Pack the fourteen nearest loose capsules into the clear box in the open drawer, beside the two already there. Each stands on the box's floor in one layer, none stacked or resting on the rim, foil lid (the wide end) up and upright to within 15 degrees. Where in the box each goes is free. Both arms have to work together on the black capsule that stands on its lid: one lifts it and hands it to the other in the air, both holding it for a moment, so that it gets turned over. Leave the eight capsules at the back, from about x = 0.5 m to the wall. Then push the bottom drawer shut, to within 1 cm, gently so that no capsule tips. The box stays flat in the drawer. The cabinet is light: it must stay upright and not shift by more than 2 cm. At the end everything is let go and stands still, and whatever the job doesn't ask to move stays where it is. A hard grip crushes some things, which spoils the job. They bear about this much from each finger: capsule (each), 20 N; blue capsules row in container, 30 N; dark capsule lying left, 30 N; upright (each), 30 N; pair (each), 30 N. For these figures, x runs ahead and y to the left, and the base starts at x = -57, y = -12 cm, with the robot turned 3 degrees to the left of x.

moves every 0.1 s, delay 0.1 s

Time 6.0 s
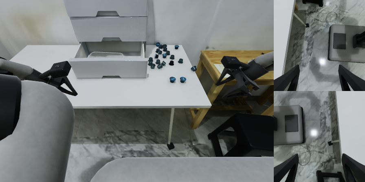C546 R579591342449586504505498600066e619513257 L447584323561579505508500400060e420493248

R508499497499497499495 L497495495501504499500
R507499499499498499495 L495498495
R507499499499498499495 L495498495499503500500
R507499498499498499495 L495497494499504500500
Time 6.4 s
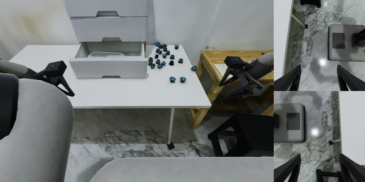C546 R582590341450586501501499600058e619512257 L446583321562578502504500400056e420493247

R506499498499498500500 L495497495
R504499499 L497499497
R503499500 L498499498
L498499498
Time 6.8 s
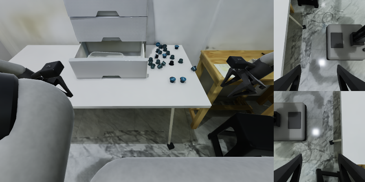C546 R583590341449586500499500600055e619512257 L445583320562578501502499400056e420493247

L499499498
L499499498
L499499498
hold
hold
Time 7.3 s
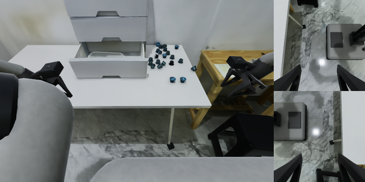C546 R583590341450586499499500600055e619513258 L445583320562578501501499400056e420493247

hold
B505501501
B510502500
B515503500
B518504500
B518505500
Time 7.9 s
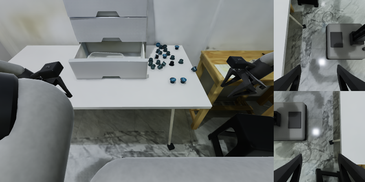C546 R582592343450586500500500600055e618514259 L443584322562578500501499400056e419494250

B518505500
B518505500
B518505500
B519505500
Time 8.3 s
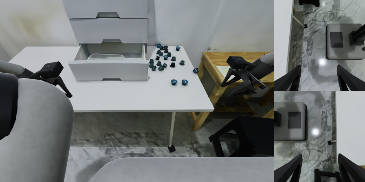C546 R583594341450586500499500600055e619516257 L444586320562578500501499400056e420496248

B519505500
B519505500
B519504500
B518504500
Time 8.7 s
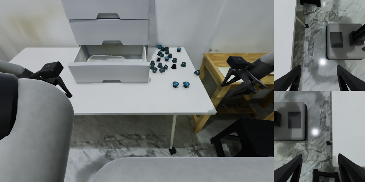C546 R583595340450586500500500600055e618517257 L444587320562578500500499400056e419497248

B518504499
B518505499
B518505500
B519505500
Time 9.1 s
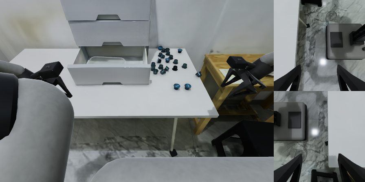C546 R582596342450586500500500600055e617518258 L443588322562578500500499400056e418498250

B519505500
B519505500
B519505500
B518505500
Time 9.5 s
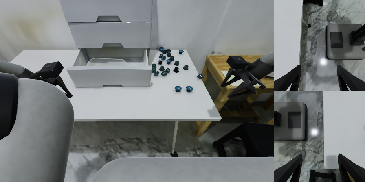C545 R584594337450586500500500600055e619517253 L445587318562578500500499400056e420496245

B518505500
B518505500
B518505499
B519505499
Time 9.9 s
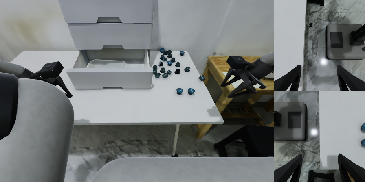C545 R583587344450586499499500600055e619510261 L444580323562578500501499400056e420490250

B519505500
B519505500
B518505500
B518505500
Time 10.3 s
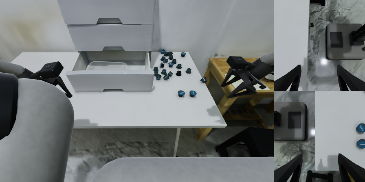C546 R582595340450586499499500600055e618517256 L443587318562578501501499400056e419497246

B518504500
B518504500
B519504500
B519505500
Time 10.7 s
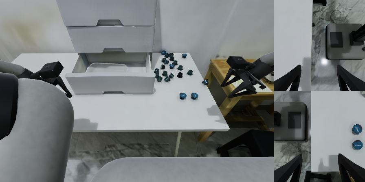C547 R584597340450586499499500600055e620520257 L445590319562578501502499400056e421500246

B519505500
B519505500
B518505499
B518505499
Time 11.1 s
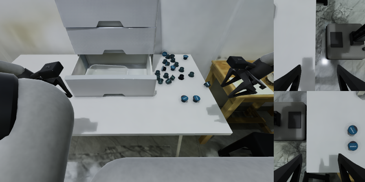C546 R582594340450586499498500600055e619517257 L444587317562578501502499400056e421497244

B518505500
B518505500
B519505500
B519505500
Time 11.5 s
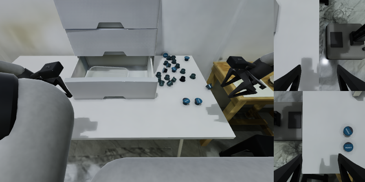C546 R585595341450586500500500600055e621517258 L446588320562578500501499400056e422497248

B519505500
B518505500
B518505499
B518505499
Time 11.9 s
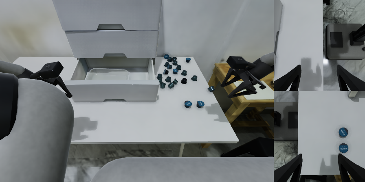C546 R584594343450586500500500600055e620516260 L445586322562578500501499400056e421496250

B518504500
B519504500
B519505500
B519505500
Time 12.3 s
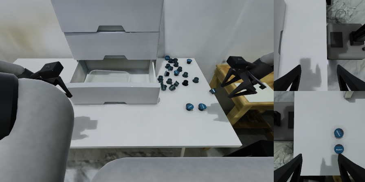C546 R583592340450586500499500600055e619514257 L444584320562578500501499400056e420494247

B519505500
B518505499
B518505499
B518505500
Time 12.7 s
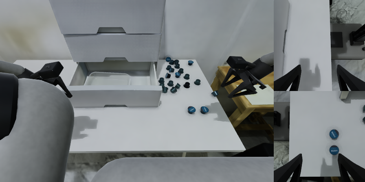C546 R585593339450586500501500600055e620515256 L446585321562578499499499400056e421495249

B518505500
B519505499
B519505500
B519505500
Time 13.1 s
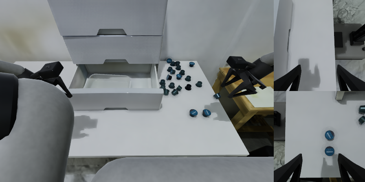C546 R584594341450586499499500600055e621516258 L445586320562578501502499400056e422496247

B519503499
B519502500
B519501500
B519501500
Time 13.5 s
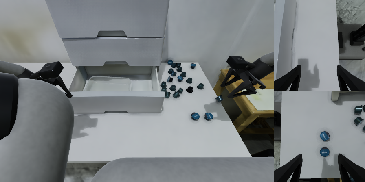C546 R584590343450586500500500600055e619512260 L445582323562578500500499400056e420492251

B519501500
B519501500
B519501500
B519501500
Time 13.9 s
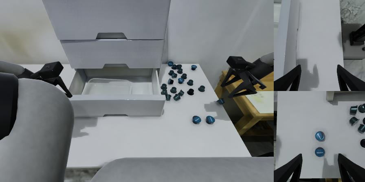C546 R585594341450586499499500600055e622516258 L447586320562578501502499400056e423496247

B519501500
B519501500
B519501500
B519501500
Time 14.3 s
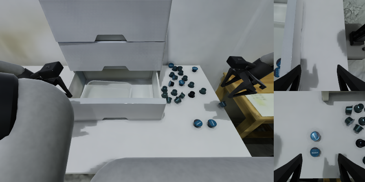C546 R583593339450586500499500600055e619515256 L444586319562578500501499400056e420495246

B519501500
B519500500
B519500499
B519500500
